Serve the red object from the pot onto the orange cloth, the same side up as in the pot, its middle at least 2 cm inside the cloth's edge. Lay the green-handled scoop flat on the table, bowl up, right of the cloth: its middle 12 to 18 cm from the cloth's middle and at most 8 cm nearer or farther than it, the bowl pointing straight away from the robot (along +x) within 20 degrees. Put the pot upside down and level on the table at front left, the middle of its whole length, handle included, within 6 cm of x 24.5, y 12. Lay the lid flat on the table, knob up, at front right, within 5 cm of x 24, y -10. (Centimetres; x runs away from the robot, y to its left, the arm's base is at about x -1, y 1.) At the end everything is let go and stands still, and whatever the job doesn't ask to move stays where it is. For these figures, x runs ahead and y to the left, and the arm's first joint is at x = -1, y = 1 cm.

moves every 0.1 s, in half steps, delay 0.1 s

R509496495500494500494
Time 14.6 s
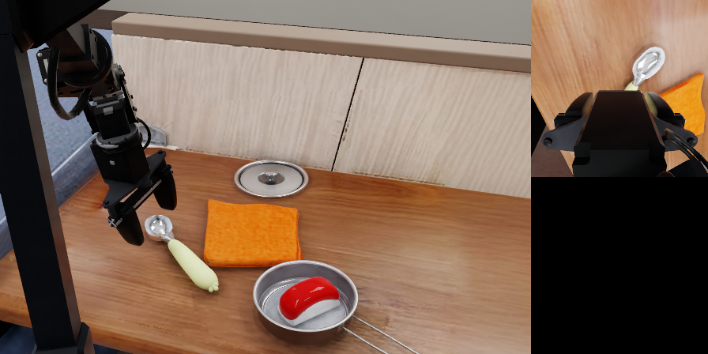C530 R467594382517598508456515411055

R518490489497490504494
R534486482495480505493
R551478476495476505500
R560482472495476505500
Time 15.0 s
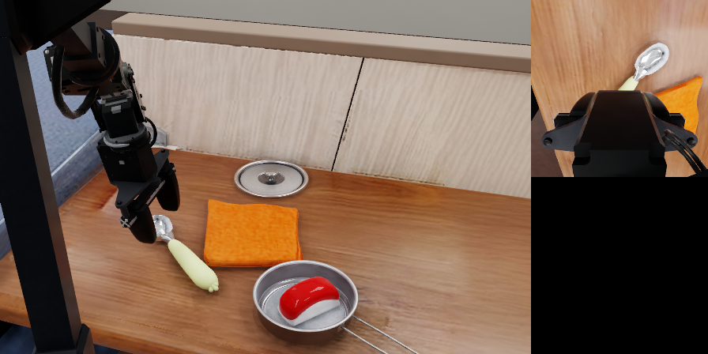C530 R472592380515598508473512405048

R562490468495474505500
R563496464495472507500
R563498466497474508500
R565498467495476507500
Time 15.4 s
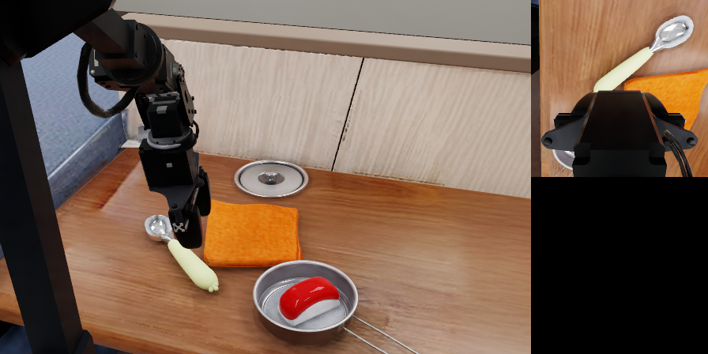C530 R485592373511599506501506400047

R563500466495474507500
R562500468497474508500
R563500464495474507500
R563502464495476507500
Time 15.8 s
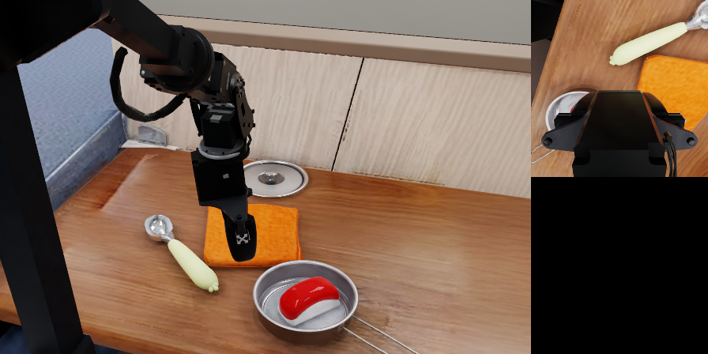C530 R497592368507600505527503404047

R557502467495478507500
R537502476497488506500
R530506481497492506500
R527510482497486506500
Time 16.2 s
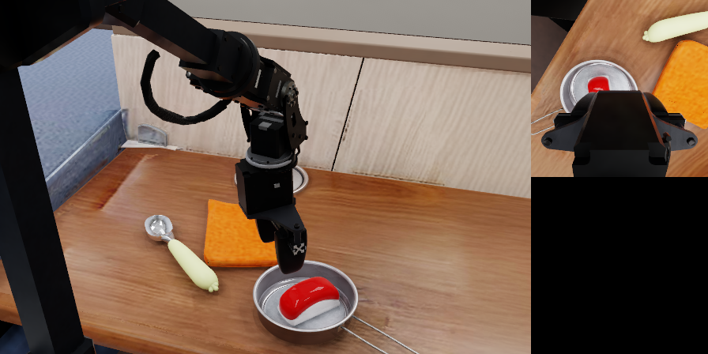C530 R503592364506600503539501408047

R525510482497488506500
R523510486497494506500
R514506490499498506500
R512506492499498504500
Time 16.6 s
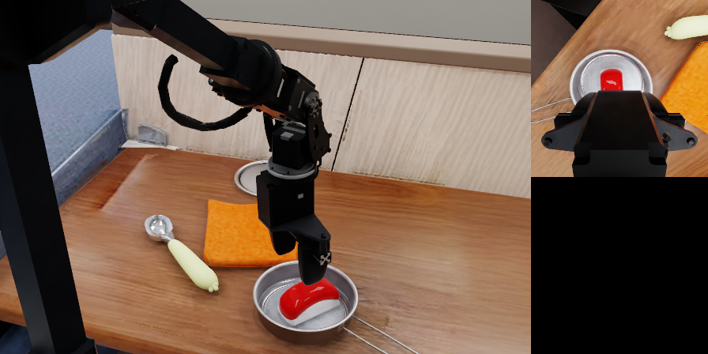C530 R507594362504600501547499412047

R511506494499496504500
R514508492499496504500
R514508492499496504500
R516508493499496504500
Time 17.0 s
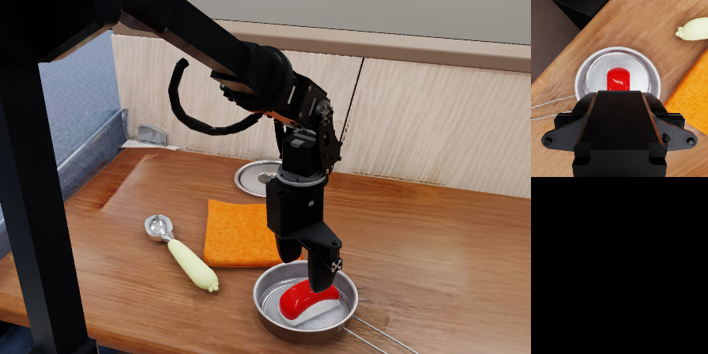C530 R509595360503600500552498415047

R511506496
R506502499
hold
hold
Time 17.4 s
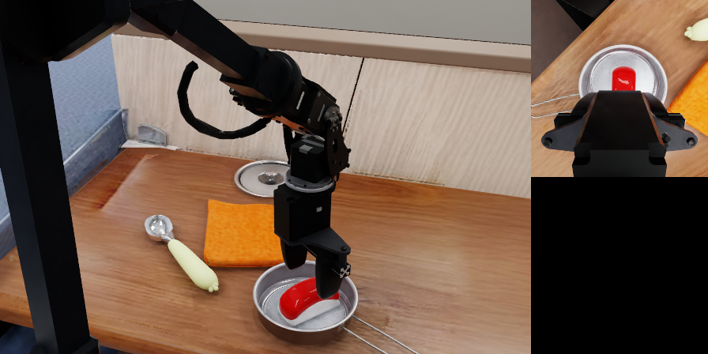C530 R510596360502600499553498415047

hold
hold
hold
hold
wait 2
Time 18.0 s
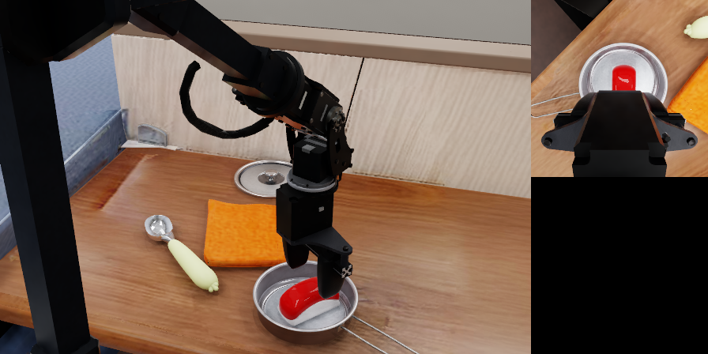C530 R510596360501600500552499415047

hold
R500514502
R497524504
R498528502
R496524499
R494522499
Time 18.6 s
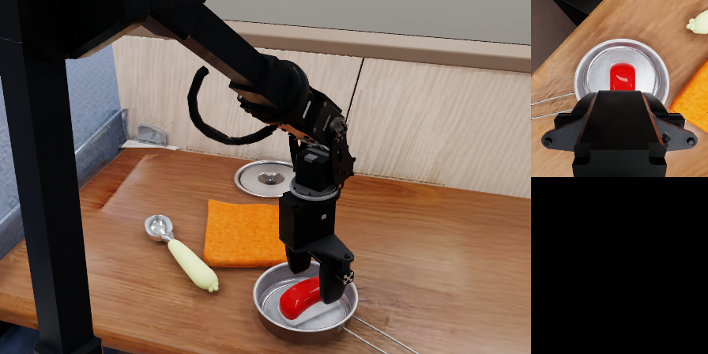C530 R511599361502600500552499415047

R492520497
R492520497
R494520497
R494518497
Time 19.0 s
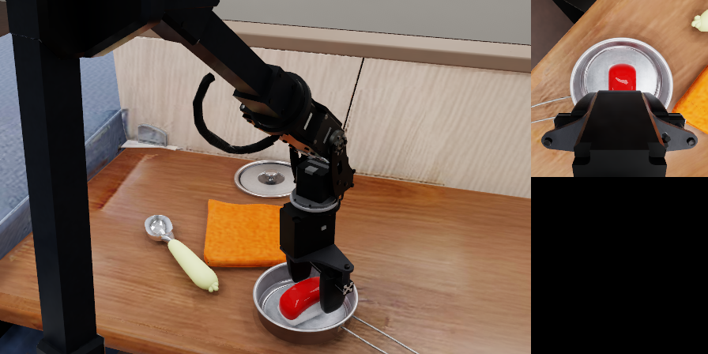C530 R511602361502600500552499414047

R495514495500498502494
R494508497500498502494
R494504497500498502488
R494504497500500500488
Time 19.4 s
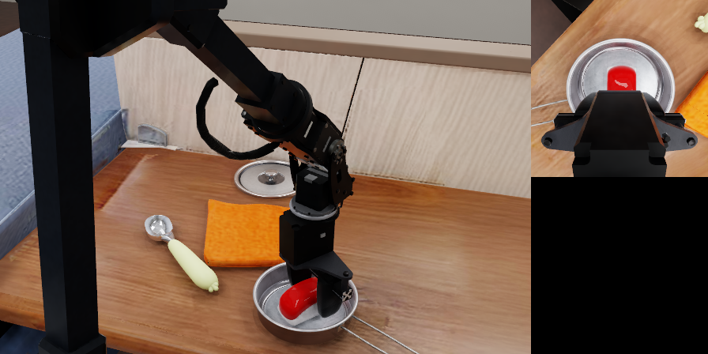C530 R511603361501600501553500415038

R494504497498500500488
R494502497498500502488
R496502497498500500488
R498502498500500500494
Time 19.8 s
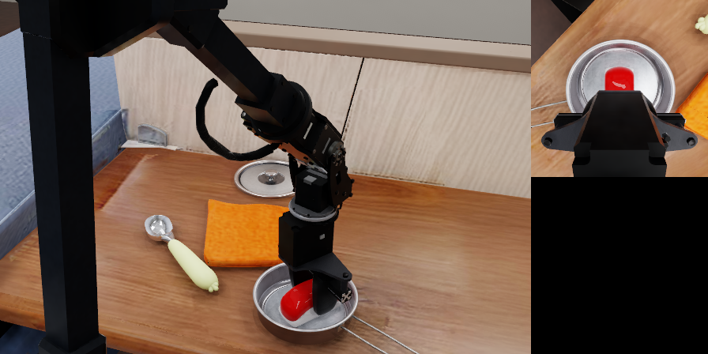C530 R511604361501600501553500415030

R498500498500498500494
R500500498500500500494
R498500500500500500504
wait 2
R500480498
R500458500
R496434513498508500500
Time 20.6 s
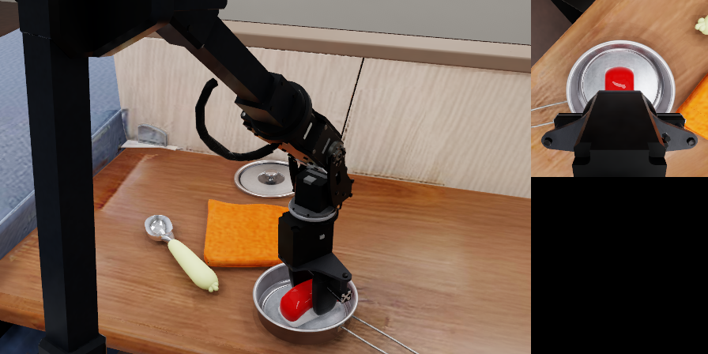C530 R510603360499600498553499415030

R492410535503516496500
R487432561505526495500
R475466575505530497500
R478488553502516498500
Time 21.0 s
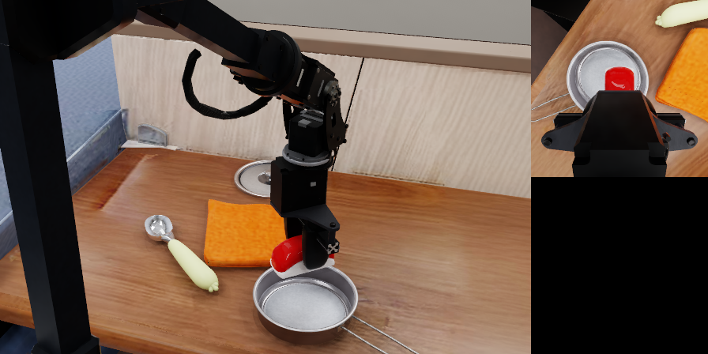C530 R507590369501600501534501406030

R477496551500518500500
R475498563500532500500
R480496553502518498500
R476498553500516500500
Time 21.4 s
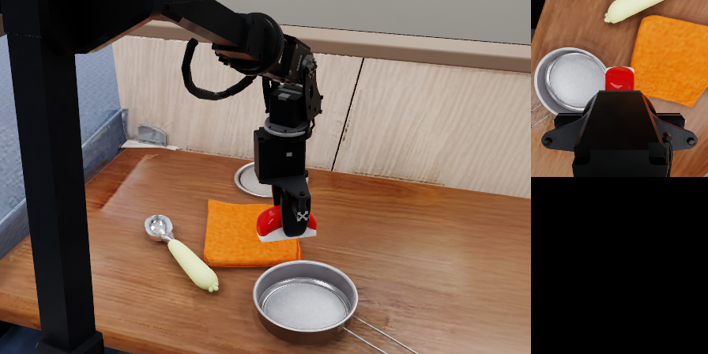C530 R503590378501600501518500402030

R473496562500530500500
R479498551500520498500
R475500552500518500500
R473500560500528500500
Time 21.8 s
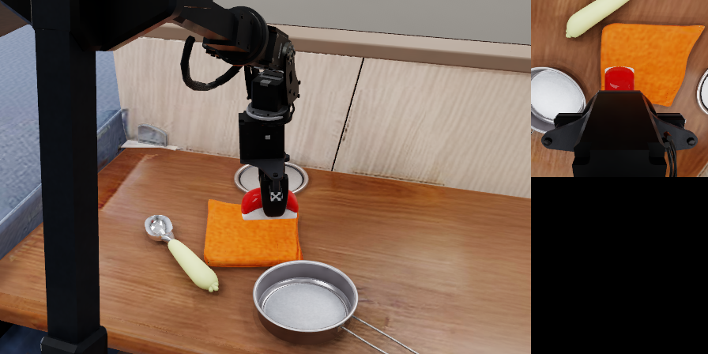C530 R500590387501600500501500400030

R479500549502518500500
R482518533500510500500
R489530527500512500500
R489532527500510500500
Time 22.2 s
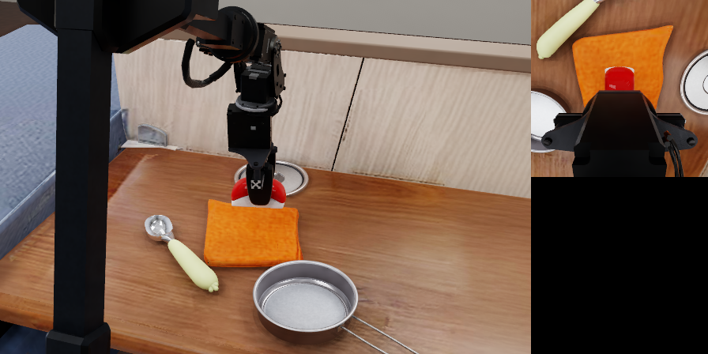C530 R497593393500600499489499401030

R490522523500506498500
R495518517
R498516514
R498514510
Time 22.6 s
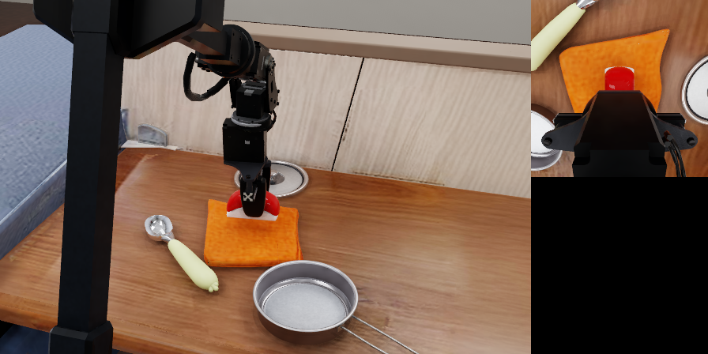C530 R496598395500600498486498401030

R499512508
R499512508
R497514508
R497514506
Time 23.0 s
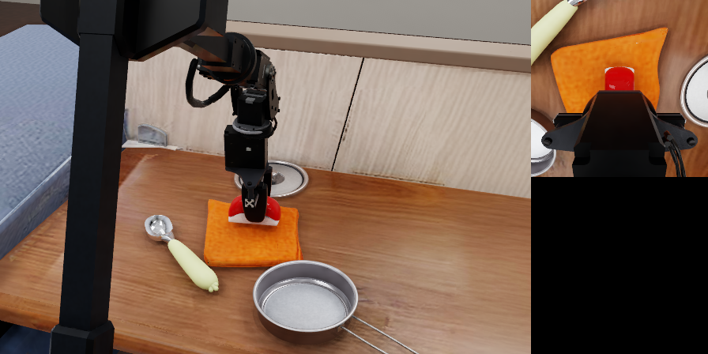C530 R496600396501600500486500401030

R497508504
R497502504
R497498506
R497498506
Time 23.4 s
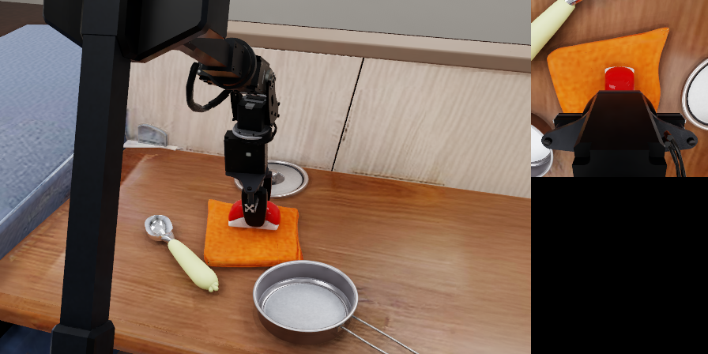C530 R496601396501600499486500401030

R497500504
R497500504
R499500504
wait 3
R500498500502502500517
R500500500500502500517
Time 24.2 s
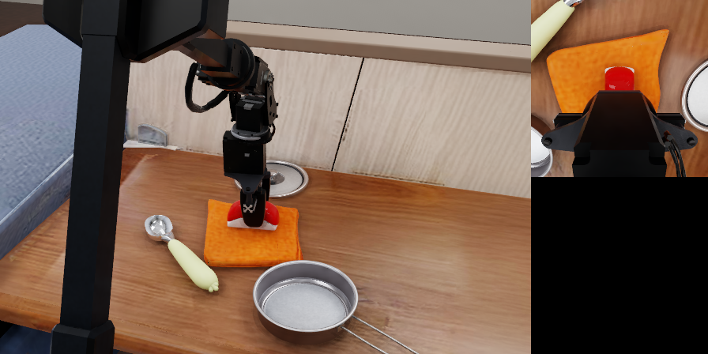C530 R496601397501600500486500401039

R500500502500500500511
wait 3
R500482498
R500462500
R492436497502508500494
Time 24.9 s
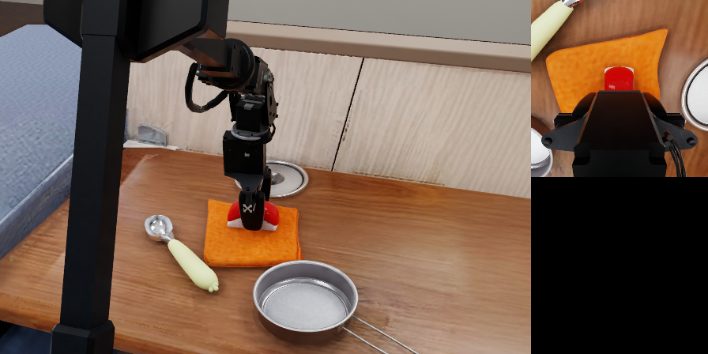C530 R495601396500600497485498401046

R485416493504516499494
R472434485504526499493
R461466481504532499500
R456490474502532498500
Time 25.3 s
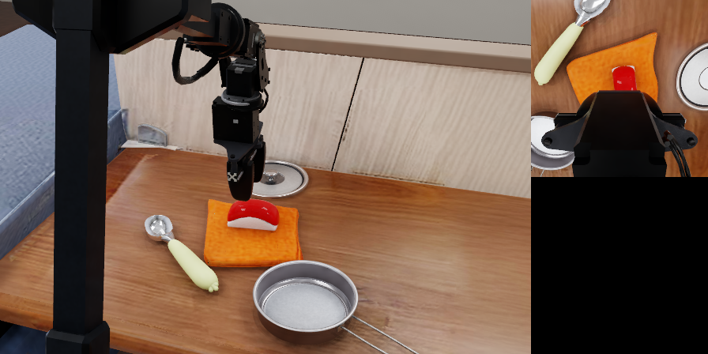C530 R490590392500600498464498407037

R455498470500532500500
R456498472502532500500
R458496474504534499500
R461504477502534498500
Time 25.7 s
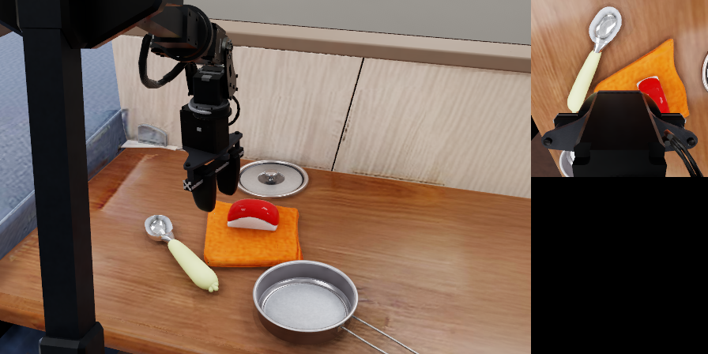C530 R482591387500600498443498418037

R465512480502530500500
R478508486502518500500
R486510489502514498500
R487512492502518498500
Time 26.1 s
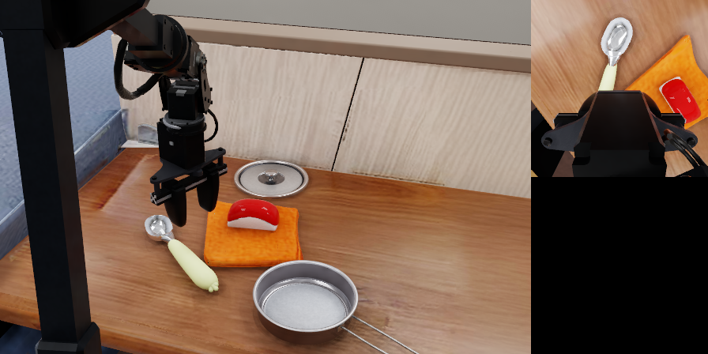C530 R477593385499600499430499429037

R487514492500516498500
R489512494502512498500
R495508495502506498500
R497506495500506500500
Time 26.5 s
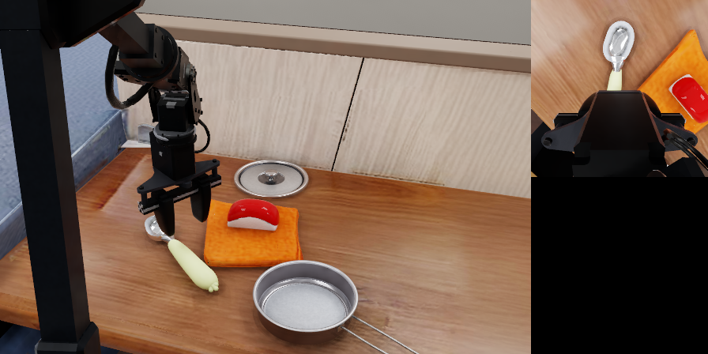C530 R475596383500600499423499436037

R495508495500510500500
R495510495500510498500
R493512495500510498500
R496506497
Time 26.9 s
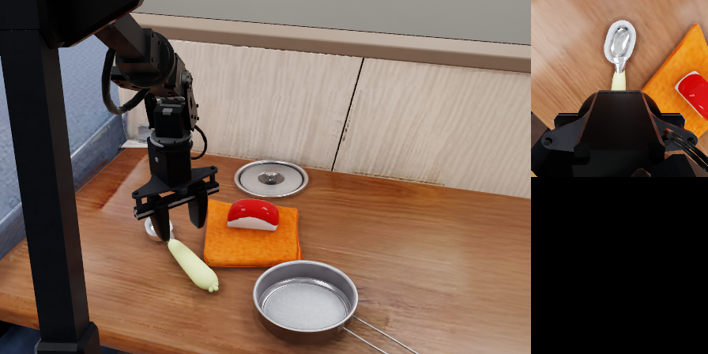C530 R474597383500600499419499442037

hold
hold
hold
hold
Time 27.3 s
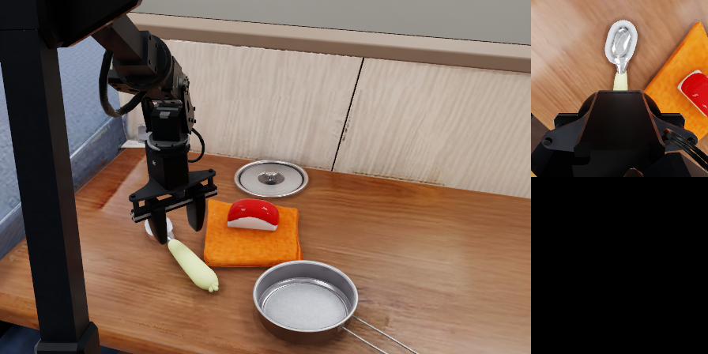C530 R474598382500600499418500442037

hold
R500510500
R498520498500498500500
R499522496
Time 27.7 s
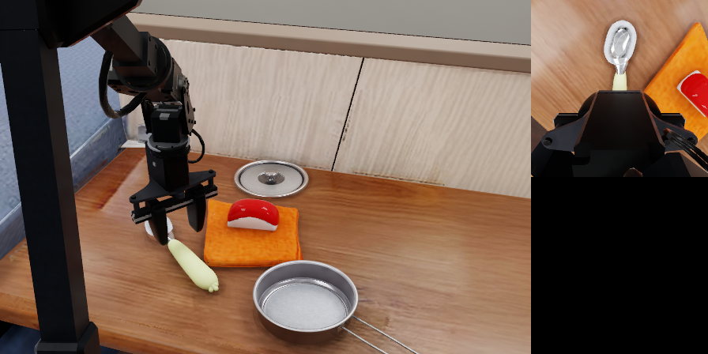C530 R474599383500600501419501442037

R501520496
R500520498
R500518500
R500518498
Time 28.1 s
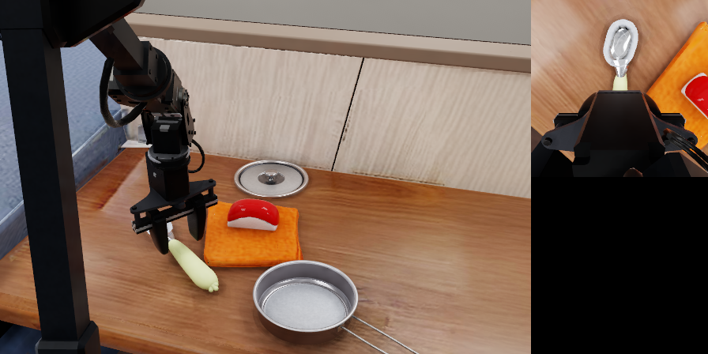C530 R474602383501600501419501442037

R498518498
R498514498
R498508498498498502494
R500504500500498502494
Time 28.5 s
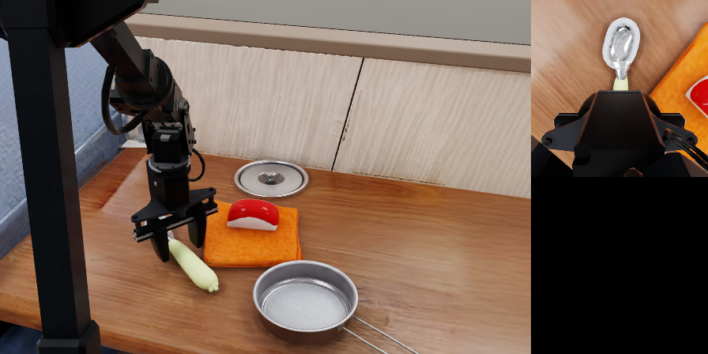C530 R474604382501600501419501442035

R500502500500500502488
R500502498500500502488
R500504498498500500488
R500502500500500500488
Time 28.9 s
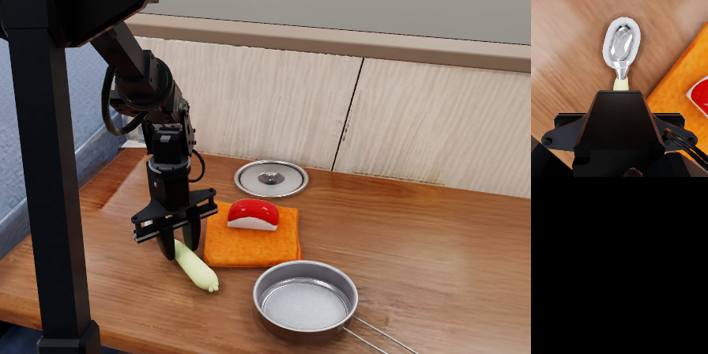C530 R474604382501600501419501442020

R500500500500500502489
R500500500500500500490
R500500500500498500494
R500500500500500500494
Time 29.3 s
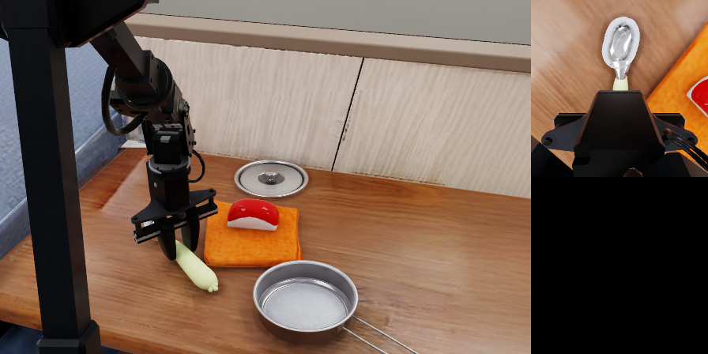C530 R474604382501600501419501442019

R500500500500500500494
R502500500500500500504
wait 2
R500482500
R500462500
R508430503502502500500
R513404504502506500500
